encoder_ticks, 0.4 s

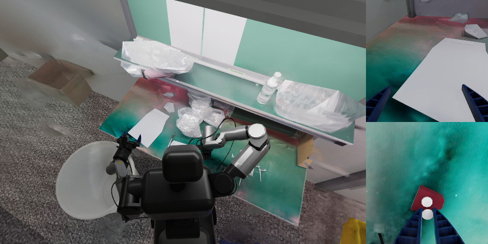R joints 76 -146 -76 -134 92 -63 86, 257 -191 45, 0 0 -100, 100 -8 0, 15. L joints 9 11 27 -119 -116 -50 -42, 432 318 69, 92 -25 -29, -26 -97 0, 102. Camera -128 -29 1233, 48 -2 -88, -6 -100 -2
2912,391,1182,520,3095,1332,3027,15,2154,2176,2359,692,732,1483,1574,102

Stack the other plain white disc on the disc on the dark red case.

2915,383,1182,526,3092,1334,3030,9,2154,2176,2359,692,732,1483,1574,102
